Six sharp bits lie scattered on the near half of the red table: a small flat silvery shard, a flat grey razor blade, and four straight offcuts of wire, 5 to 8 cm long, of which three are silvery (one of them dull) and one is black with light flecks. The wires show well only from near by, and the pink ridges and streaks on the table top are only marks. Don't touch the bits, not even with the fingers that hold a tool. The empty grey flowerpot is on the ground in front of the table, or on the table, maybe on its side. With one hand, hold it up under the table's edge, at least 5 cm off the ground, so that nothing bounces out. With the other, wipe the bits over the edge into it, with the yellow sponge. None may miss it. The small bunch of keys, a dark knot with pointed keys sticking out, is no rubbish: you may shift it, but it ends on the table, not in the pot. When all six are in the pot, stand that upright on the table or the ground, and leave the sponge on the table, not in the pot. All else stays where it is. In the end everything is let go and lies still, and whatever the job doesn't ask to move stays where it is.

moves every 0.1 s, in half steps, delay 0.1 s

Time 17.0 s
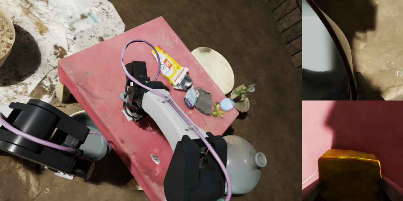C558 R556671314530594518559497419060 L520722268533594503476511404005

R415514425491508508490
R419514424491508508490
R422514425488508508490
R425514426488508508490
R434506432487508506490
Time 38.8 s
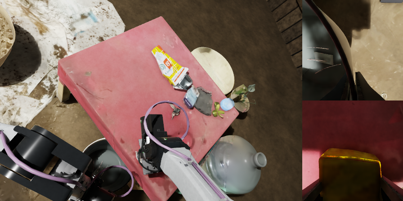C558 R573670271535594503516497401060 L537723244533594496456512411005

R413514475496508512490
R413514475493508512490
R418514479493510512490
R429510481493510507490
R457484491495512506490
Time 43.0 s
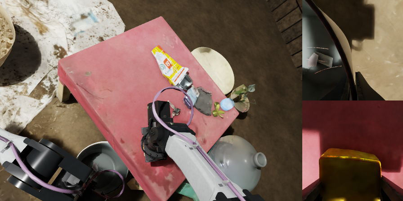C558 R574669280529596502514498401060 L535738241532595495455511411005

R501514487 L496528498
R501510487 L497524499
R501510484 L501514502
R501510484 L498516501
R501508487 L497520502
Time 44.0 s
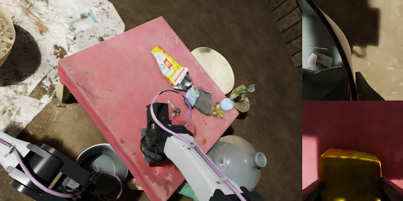C558 R574671280529596502514498401060 L535741240534594498455514412005

R500502490 L489524502
R502502492 L489524502494498502495
R500502490 L489524502494498502495
R502502492 L489524502494498502495
R502502492 L489524502494498502495
R500502493 L489524502494498502495
R502502492 L489524502494498502495
R499500496497500499530 L494514502498498501540
R499500498500500500530 L498504501500500500540
R498498504503500501520 L495504503501500502540
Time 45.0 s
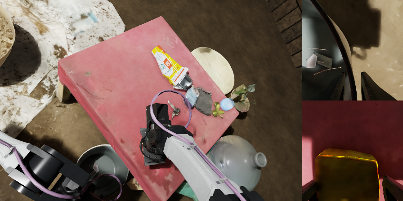C558 R575672276530595498514494401088 L535742240535594498455514412043

R497492524510500500500 L494500502501500502519
R495466532513500501500 L492478503501500502511
R493442532513500501500 L488454503
R489416534514500503500 L486428505
R488394542518500502500 L493402500
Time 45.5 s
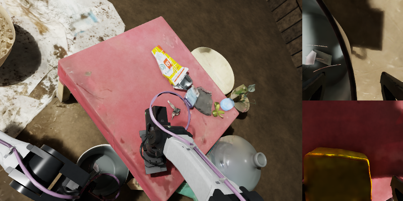C558 R575669274530595493514489402089 L532741241532595499455514412061

R485384542521500503500 L504386495
R484386533518502502500 L499388496
R484396526516502501500 L488404501
R485402525514502503500 L479420505
R489428522514502503500 L478448507503498508500
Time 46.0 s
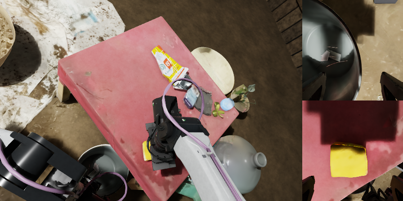C558 R574654276530595496514491401089 L535723240536593497455514412061

R490450524516502501500 L480470509503498508500
R491466526516502501500 L482484510502498506500
R491468533518502502500 L484488509502498506500
R492468537521502503500 L486486507
R491468540523502501500 L489484505
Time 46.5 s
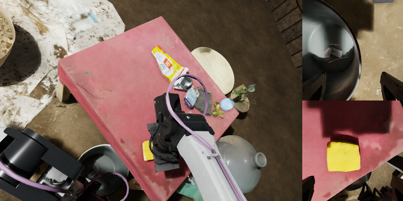C558 R573650274530595493514489402089 L533720240534594498454514412061

R493474536521502503500 L492484503
R495482528516500501500 L497488499
R498492518511500502500 L499494498
R498498511
R499500506 L497502502
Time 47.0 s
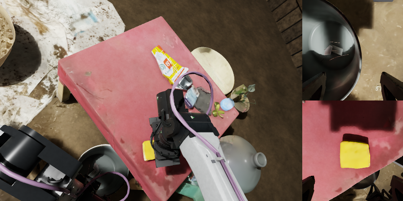C558 R572646278530596501513497401089 L533717241534594498455514412061

L498502501
hold
hold
hold
hold
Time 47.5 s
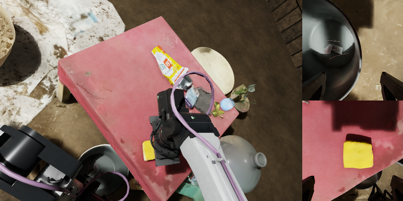C558 R572646279529596503513499401089 L532718241533594498455514412061

hold
hold
R501502497
R501502497
hold
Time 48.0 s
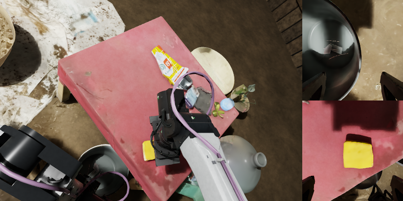C558 R572646279529596503513499401089 L532718241533594498455514412061

hold
R498502497
hold
R498502497
hold
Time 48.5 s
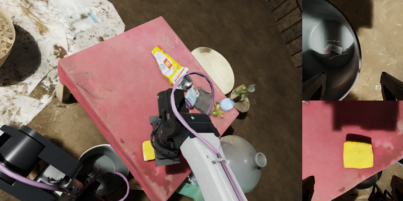C558 R572646279529596503513499401089 L532718241533594498455514412061

done
